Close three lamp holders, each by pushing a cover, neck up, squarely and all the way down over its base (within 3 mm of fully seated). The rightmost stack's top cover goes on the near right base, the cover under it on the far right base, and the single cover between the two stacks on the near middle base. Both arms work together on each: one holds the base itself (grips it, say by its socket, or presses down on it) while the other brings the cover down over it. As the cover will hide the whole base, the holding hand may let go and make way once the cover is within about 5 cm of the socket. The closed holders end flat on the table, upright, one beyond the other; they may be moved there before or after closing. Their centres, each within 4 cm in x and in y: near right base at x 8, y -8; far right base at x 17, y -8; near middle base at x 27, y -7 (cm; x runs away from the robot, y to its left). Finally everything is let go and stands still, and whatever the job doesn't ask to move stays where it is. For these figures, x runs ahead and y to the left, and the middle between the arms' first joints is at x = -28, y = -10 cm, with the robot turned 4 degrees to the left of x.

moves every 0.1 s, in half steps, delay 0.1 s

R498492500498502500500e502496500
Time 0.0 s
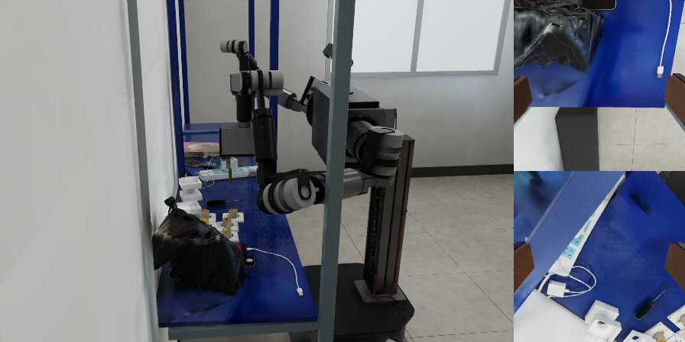C520 R486631810501600499574499432074e500597881 L493631580499600500600501509074e514625538

R490472499496510502500e506484501
R482444500492522501500e512466501
R476414499486532502500e520450504
R472388501481540504500e528438505
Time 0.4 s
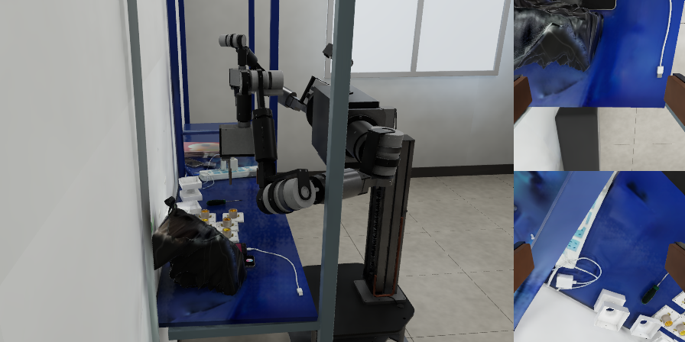C520 R482619809499600492562495422074e503591882 L493631580499600500600501509074e514625538

R473362507475546503500e536430506
R479336512467550504500e547424509
R490318519461552504500e559422511
R505300531455552505500e569422512
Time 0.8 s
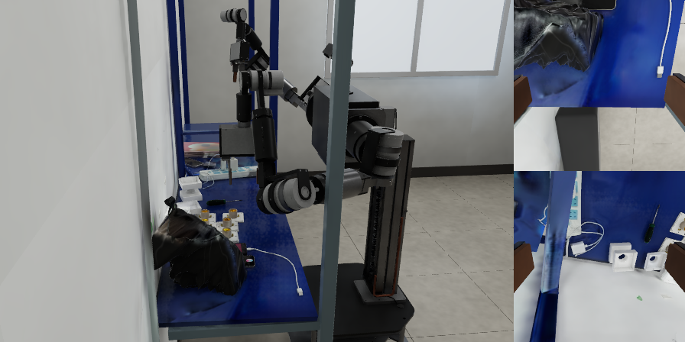C520 R478584812490595470529474408074e513575884 L493631580499600500600501509074e514625538

R523288541449550506500e577428513
R546284554443546505500e585434514
R569284568439540507500e591442515
R590294579437534509500e595450515
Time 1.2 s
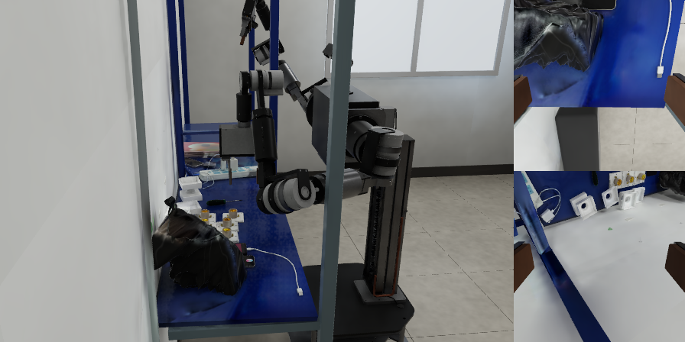C520 R487537824471574439499436423074e530561886 L493631580499600500600501509074e514625538

R610308589437528509500e595460515
R624332595439520509500e591470513
R630356596441514509500e587480512
R630384596447510508500e577486511
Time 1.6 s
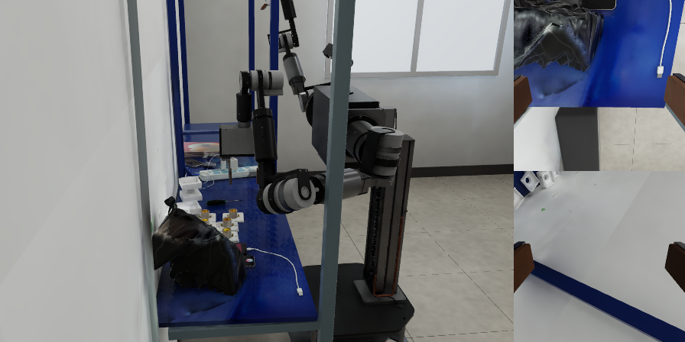C520 R516496847454532417493406467074e551554890 L493631580499600500600501509074e514625538

R623412587455506509500e568492508
R603438570463502508500e553498508
R576458553473500505500e540498505
R543478531485498504500e524498501
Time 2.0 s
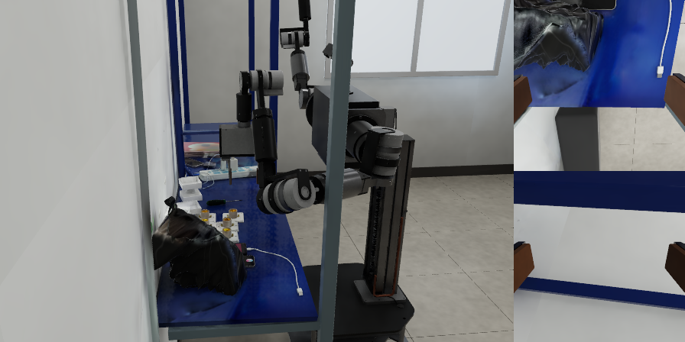C520 R535484860452509413497400491074e561553891 L493631580499600500600501509074e514625538

R515494510e508500501
hold
hold
hold
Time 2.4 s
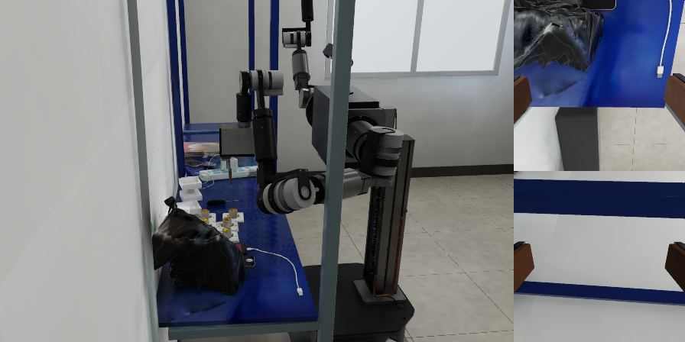C520 R537483861452507412499400493074e563552891 L493631580499600500600501509074e514625538

hold
R501496488504502498500e505490491
R504486450512504499500e511472477
R505474402524506503500e517454460
R506474358534508502500e527432437
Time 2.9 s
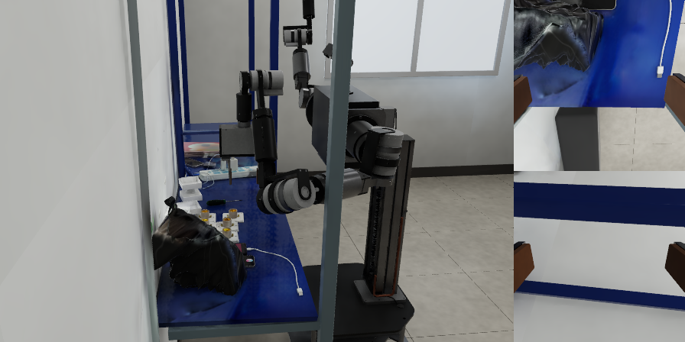C520 R538480850450515415498401483074e566546885 L493631580499600500600501509074e514625538

R507480318544512501500e536420414
R504494289552514500500e547412391
R498516274554516500500e553416373
R489544265559520499500e557424358
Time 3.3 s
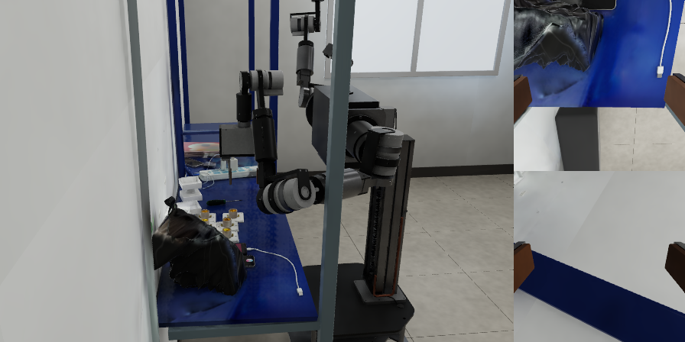C520 R538480799441548435494417444074e576528858 L493631580499600500600501509074e514625538

R480572272561524497500e561434338
R468596291559526497500e562452332
R457614316557528496500e558470328
R449624349553530496500e552488329
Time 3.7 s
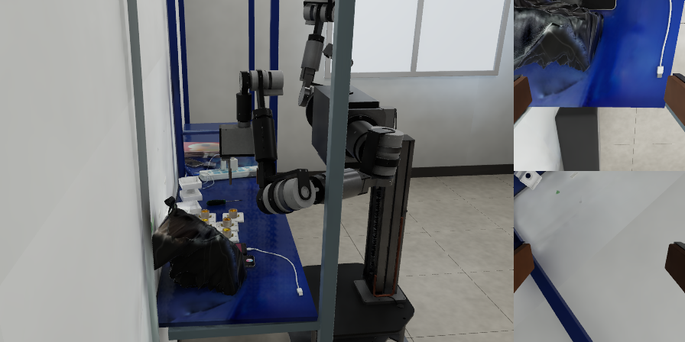C520 R529502756433570475477449417074e588519823 L493631580499600500600501509074e514625538

R443628381547532497500e548504332
R441622415540532499500e540518346
R444610443534532498500e530528359
R450594464528528499500e520532378
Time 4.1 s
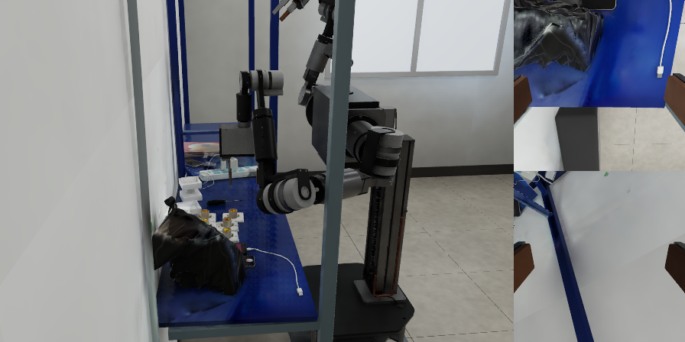C520 R518525739433574509458472414074e596521795 L493631580499600500600501509074e514625538

R458572481522522501500e513532405
R471552491516518500500e508526430
R484528496508510501500e503516460
R494510499e501506488
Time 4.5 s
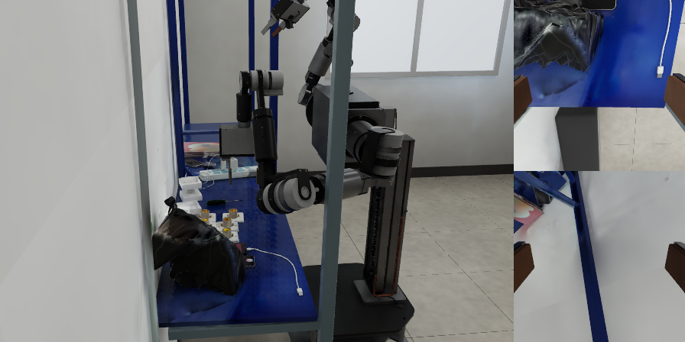C520 R511537737435571526447482417074e598526779 L493631580499600500600501509074e514625538

hold
hold
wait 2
R490506497500500498500e489498495
R461524491497500492500e467494490
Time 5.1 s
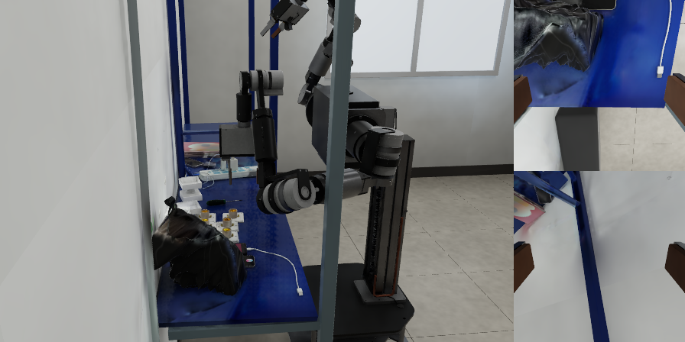C520 R510538736435572526447483417074e596526777 L493631580499600500600501509074e514625538

R423550485492502485500e439490485
R391578481488504479500e414490480
R370608477485504474500e392494475
R356638477481508470500e374502473
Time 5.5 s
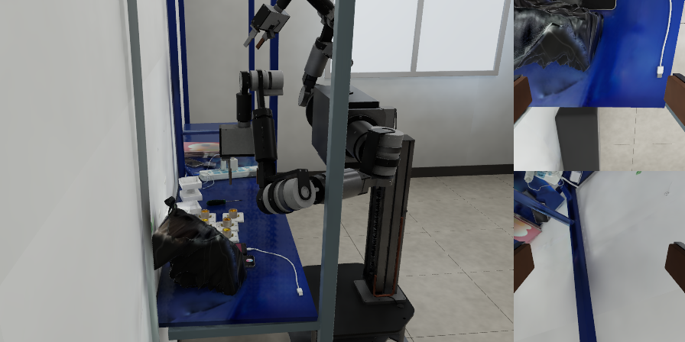C520 R484558731450584519442483421074e575526773 L493631580499600500600501509074e514625538

R349666481480512467500e359514470
R353692483478516467500e351528467
R366714493478520467500e349544466
R381732502480524467500e351560469
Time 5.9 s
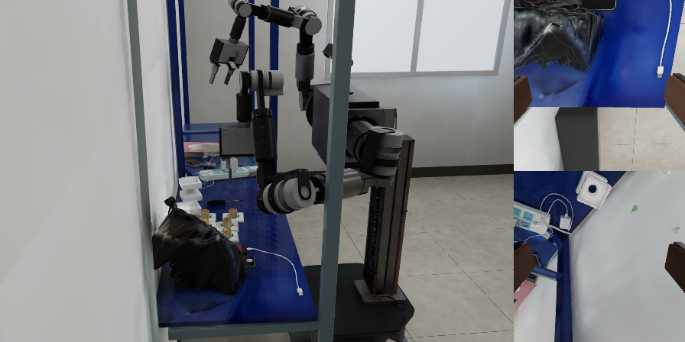C520 R452601728473596507428485432074e545533766 L493631580499600500600501509074e514625538

R402740511483528470500e357574469
R423740519485530474500e370586471
R444730528488530479500e388590475
R466714534494530481500e404592479
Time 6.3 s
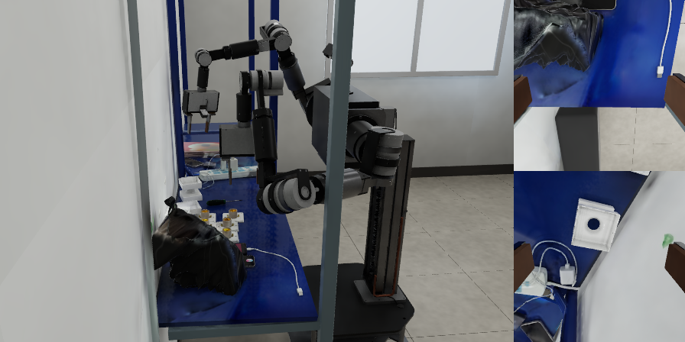C520 R437646731490599501414492449074e521548761 L493631580499600500600501509074e514625538

R482688536496528483500e422586481
R492652537499522488500e441574485
R501610530501516492500e461554491
R504564517500508496500e478532495
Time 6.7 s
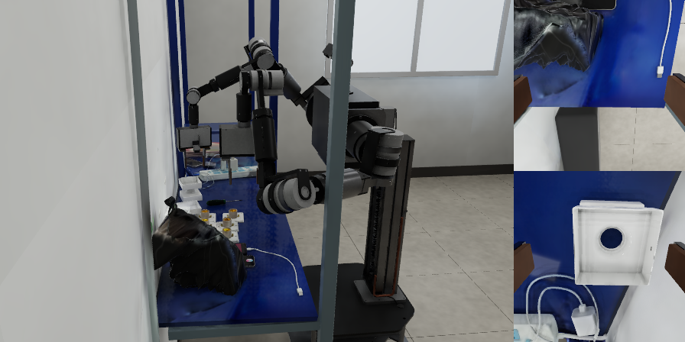C520 R434679739499600500406499465074e508562758 L493631580499600500600501509074e514625538

R503524506e492512497
R500504502
hold
hold
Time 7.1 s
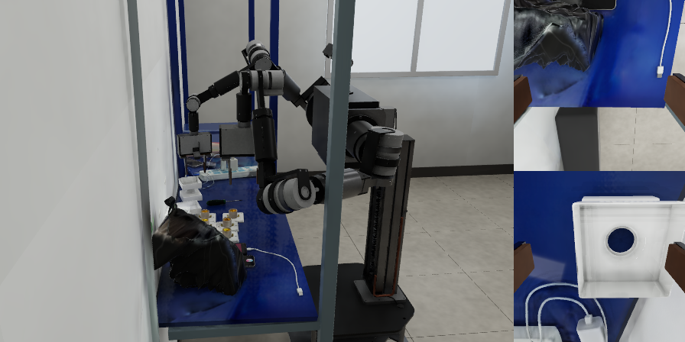C520 R434684740499600500406499466074e505566757 L493631580499600500600501509074e514625538

hold
R505532511e492510501
R516586534e482526498
R522590539e482528496
R514542520e490514499
R504508504
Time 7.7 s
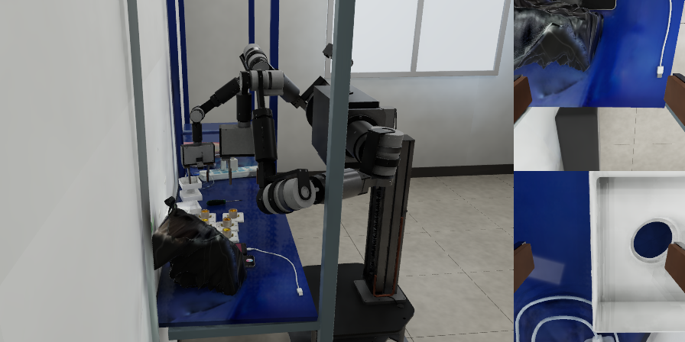C520 R437697745499600500406499466074e503569757 L493631580499600500600501509074e514625538

hold
hold
hold
R500500500500500498460
R500500500500500500460
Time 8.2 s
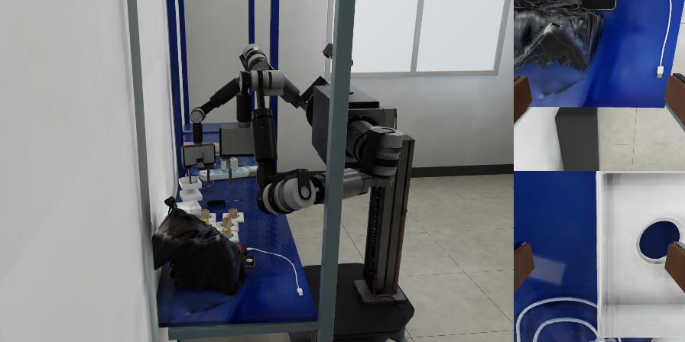C520 R437697745500600500406500466046e503569757 L493631580499600500600501509074e514625538

R500500500500500500460
R502500498500498498461
R500500500500500500478
hold
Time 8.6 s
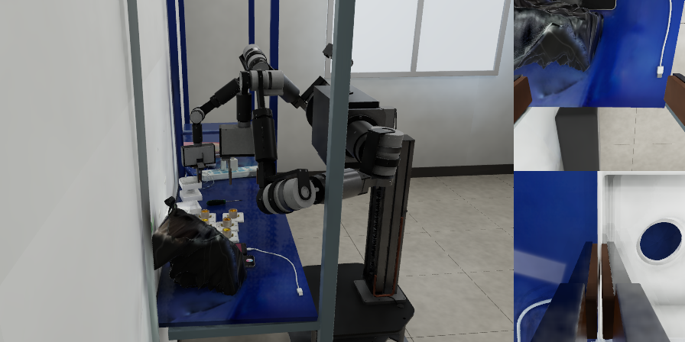C520 R437697745500600500406500466002e504568757 L493631580499600500600501509074e514625538

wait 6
R496464520e512480503
R496396552e536446504
R498386554e542442503
R495444526e522472503
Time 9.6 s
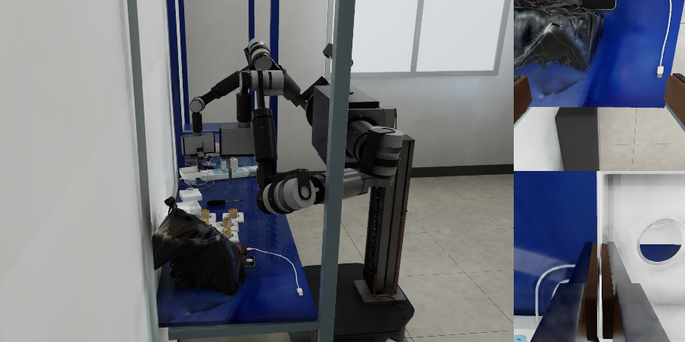C520 R437681753501600500406501466002e507563758 L493631580499600500600501509074e514625538

R498488504
hold
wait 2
R506502497498500498499e500500500
R522510484493500491499e496504500
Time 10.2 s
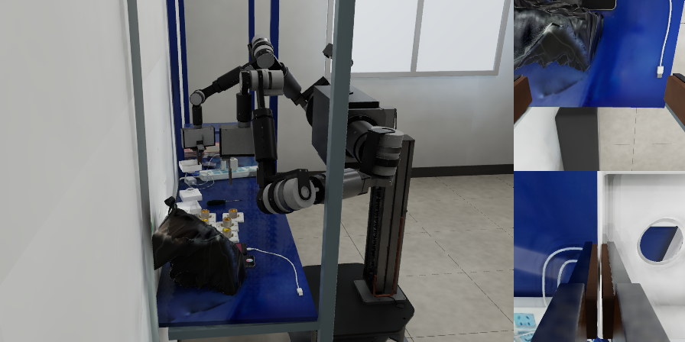C520 R437679754501600500406501466002e509561758 L493631580499600500600501509074e514625538

R542516467486502484499e494508499
R562520451478504477499e492510499
R578518437471502470499e488516499
R583510423463504468499e486518498
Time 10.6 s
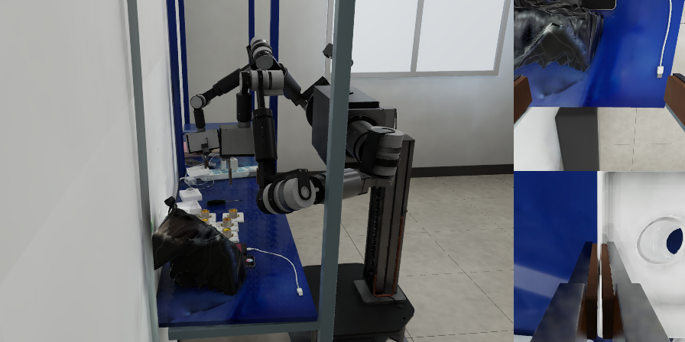C520 R453683740521595479407513467002e507563757 L493631580499600500600501509074e514625538

R585498413460506467499e486520498
R583482407454504466499e484522498
R574464402445506468499e482526498
R557450406443508471499e482528498
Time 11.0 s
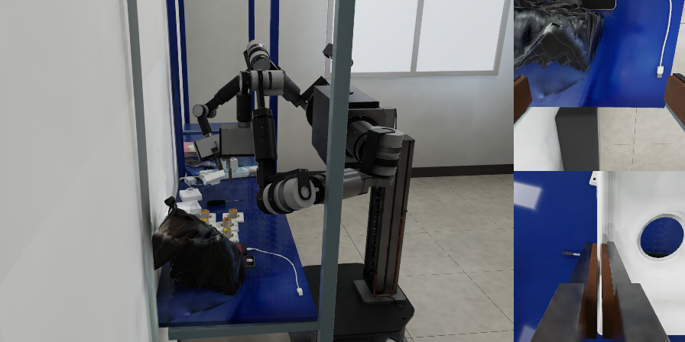C520 R471676719542571444410523463002e503568757 L493631580499600500600501509074e514625538

R542436414440510475499e482528498
R525424424440514479499e484528498
R509418441439516485499e484526498
R495416457441516491499e486528498
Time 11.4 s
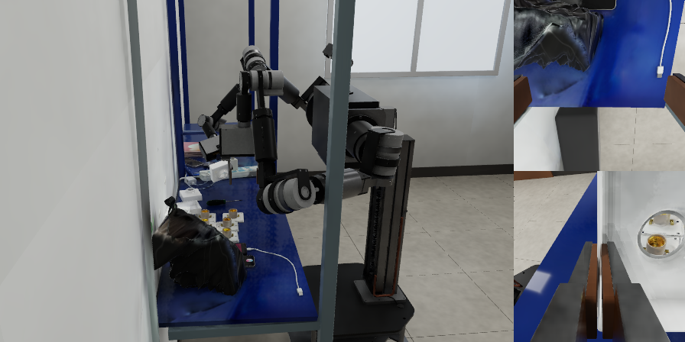C520 R475658703542530414409518462002e500574757 L493631580499600500600501509074e514625538

R483418474446518496499e486526498
R479424490450520498499e488524499
R478434501456520501499e490522499
R477444509464518502499e492518499
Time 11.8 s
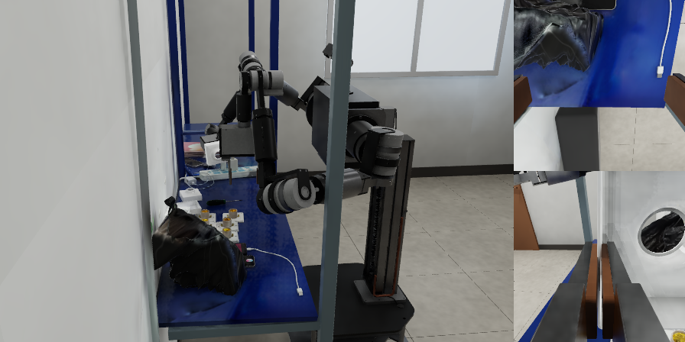C520 R471643701530498405405506470002e498578756 L493631580499600500600501509074e514625538

R481458512471514503499e494516499
R485472510479512504499e496512500
R491486507490508503499e498506500
R498496502e500502500
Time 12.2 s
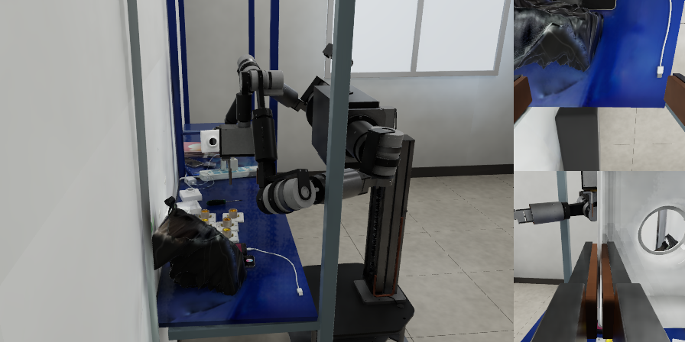C520 R468636703521483404402500478002e497581756 L493631580499600500600501509074e514625538

hold
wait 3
L500502504e500500500
L498506514504502498500e500502500
L497510526508502499500e500506500
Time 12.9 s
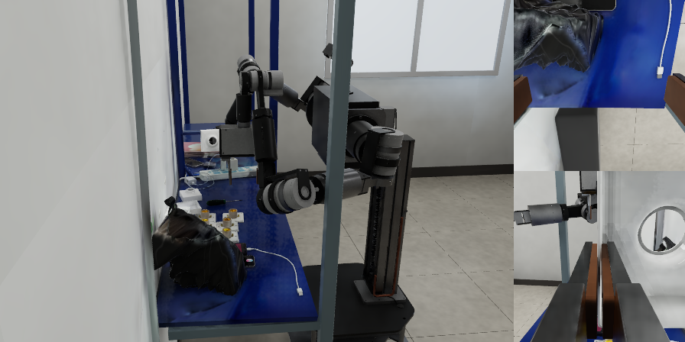C520 R468636703521483404402500479002e497581756 L493632582499600502600500508074e514626538

L496516538512504499500e502508500
L494520550516506498500e502512498
L493524562519506496500e502512500
L492526572521506496500e502514500
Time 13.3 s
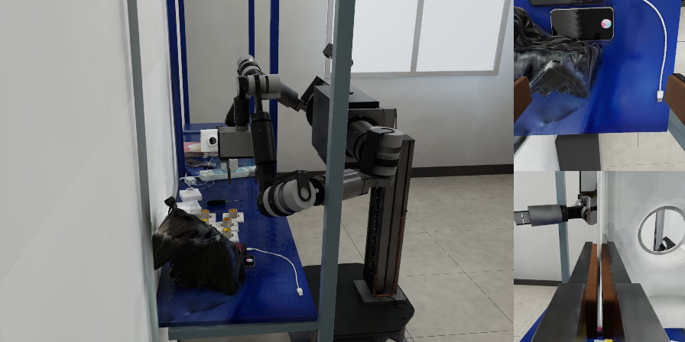C520 R468636703521483404402500479002e497581756 L491636596501599516600498504074e514628538

L493524580525506497500e502516500
L492524586527508497500e504520498
L491524592529508497500e504520498
L493522594530506497500e504522498
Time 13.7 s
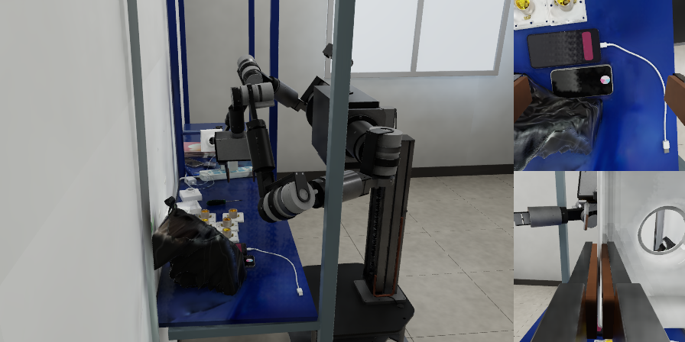C520 R468636703521483404402500479002e497581756 L489641616505592538600496498074e515632538

L491520596532506498500e506524499
L491514600534504498500e506524499
L491510600534502498500e506524499
L487508595536502498500e508524497
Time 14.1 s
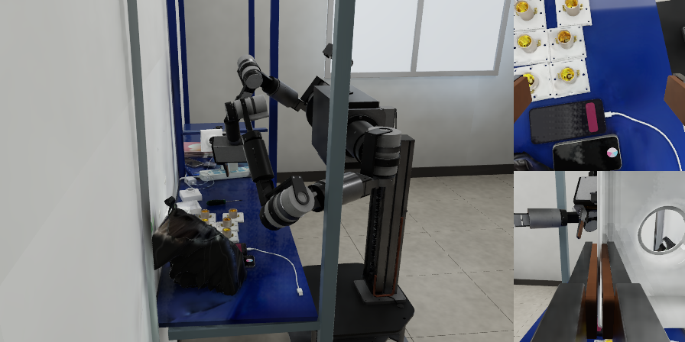C520 R468636703521483404402500479002e497581756 L487643636507581559600496494074e516637537

L485502591536500500500e508526497
L484498589536498500500e508526499
L480494582536498500500e508524499
L479492574536496500500e508524497
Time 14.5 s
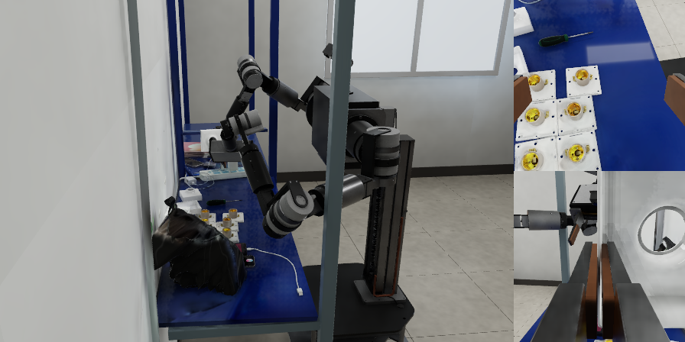C520 R468636703521483404402500479002e497581756 L482642658505557582600498495074e518643537

L476490568534492502500e510524497
L473492557532492502500e510524499
L472490551532492502500e510524499
L471490543530488501500e510522497
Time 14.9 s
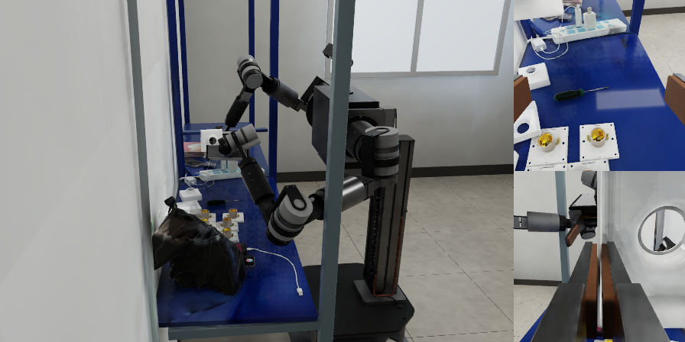C520 R468636703521483404402500479002e497581756 L476639670499536593600501501074e520647537

L472488535528488501500e510520497
L471492525524488501500e508518499
L472494519522488503500e508518497
L472496515520488502500e508516499
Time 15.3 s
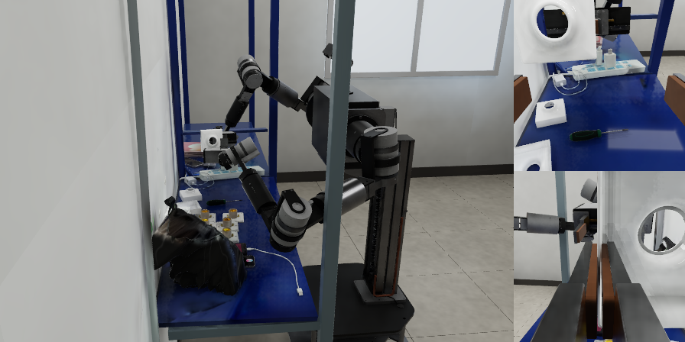C520 R468636703521483404402500479002e497581756 L469636676489516598599501511074e522651536

L475494509520488500500e508514499
L479496506516490502500e506512499
L481500504512492501500e504510500
L484500502510494501500e504508500
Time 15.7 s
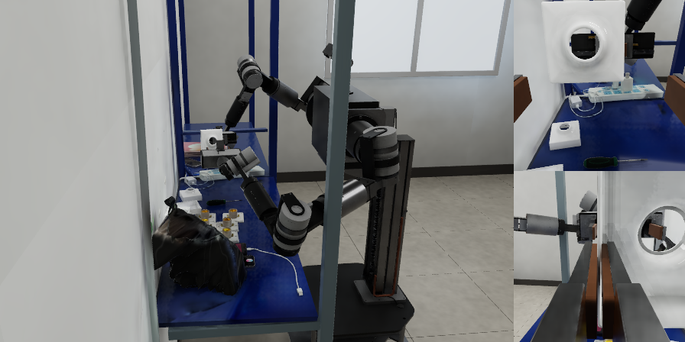C520 R468636703521483404402500479002e497581756 L464635678481503598598500519074e524654536

L490500501506494501500e502504500
L494502499e502502498
Le500502500
hold
